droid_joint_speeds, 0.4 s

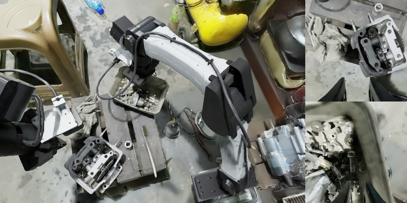R joints 30 126 108 -71 3 -11, 375 -102 67, 3 -4 -100, 65 -76 5, 16. L joints -36 72 75 -75 12 33, 186 135 212, 12 -34 -93, -94 -34 1, 27. Camera 57 -2 716, 33 -18 -93, -21 -97 11

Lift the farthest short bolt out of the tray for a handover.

[0.00, 0.01, 0.02, -0.02, 0.00, 0.00, 0.84, 0.00, 0.00, 0.00, 0.00, 0.00, 0.00, 0.74]
